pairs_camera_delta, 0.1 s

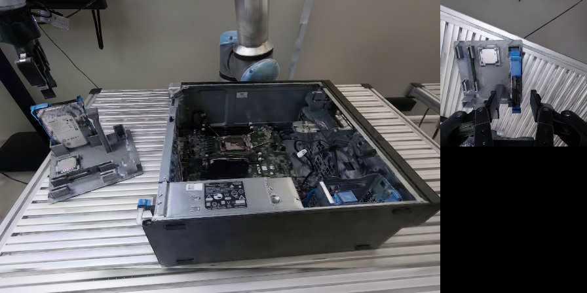R -407 -138 532, -2 73 69, -43 -63 65, 52. Camera 469, 2 -73 -69

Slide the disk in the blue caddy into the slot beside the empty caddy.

position x=-3 y=+0 z=+2 rotation rx=-0.1 ry=+0.0 rz=+0.2 grip=-1
